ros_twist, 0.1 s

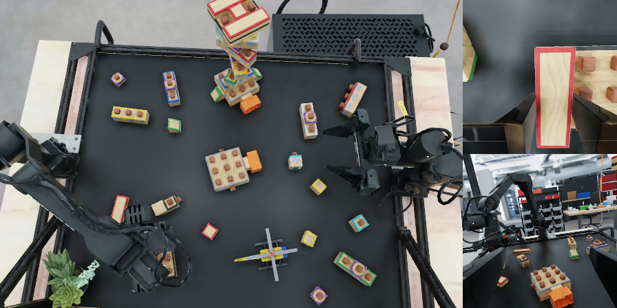R 17 -211 209, -1 99 10, 99 3 -15, 80. L -206 191 38, 2 -9 -100, -97 -24 0, 31. Camera -223 -13 959, 28 2 -96, 5 -100 0

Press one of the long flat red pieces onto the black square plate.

right_twist: {linear: {x: 0.000, y: 0.000, z: 0.000}, angular: {x: 0.00, y: 0.00, z: 0.00}}
right_gripper: {position: 0.080}
left_twist: {linear: {x: 0.001, y: 0.000, z: -0.009}, angular: {x: 0.00, y: 0.00, z: 0.00}}
left_gripper: {position: 0.000}
